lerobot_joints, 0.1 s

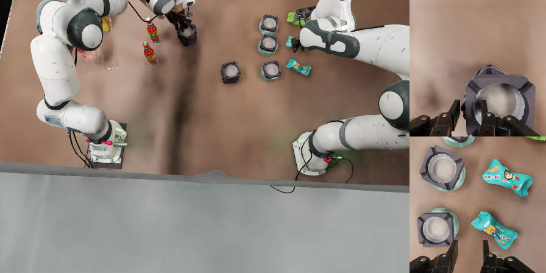R joints 15 -10 1 -144 -1 135 1, 431 -400 181, 0 0 -100, 25 -97 0, 36. L joints -10 35 -23 -101 18 133 -22, 574 191 81, 0 -1 -100, -34 -94 1, 32. Camera -202 12 1210, 18 1 -98, 6 -100 0
{"right_j1.pos": 14.5, "right_j2.pos": -10.0, "right_j3.pos": 1.5, "right_j4.pos": -144.3, "right_j5.pos": -0.7, "right_j6.pos": 135.1, "right_j7.pos": 0.6, "right_grip.pos": 40, "left_j1.pos": -10.4, "left_j2.pos": 35.2, "left_j3.pos": -23.2, "left_j4.pos": -100.6, "left_j5.pos": 18.4, "left_j6.pos": 132.8, "left_j7.pos": -21.7, "left_grip.pos": 37}

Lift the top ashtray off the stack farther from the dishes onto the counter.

{"right_j1.pos": 14.5, "right_j2.pos": -10.0, "right_j3.pos": 1.5, "right_j4.pos": -144.3, "right_j5.pos": -0.7, "right_j6.pos": 135.1, "right_j7.pos": 0.6, "right_grip.pos": 40, "left_j1.pos": -10.7, "left_j2.pos": 35.1, "left_j3.pos": -22.9, "left_j4.pos": -100.4, "left_j5.pos": 18.4, "left_j6.pos": 132.6, "left_j7.pos": -22.1, "left_grip.pos": 0}
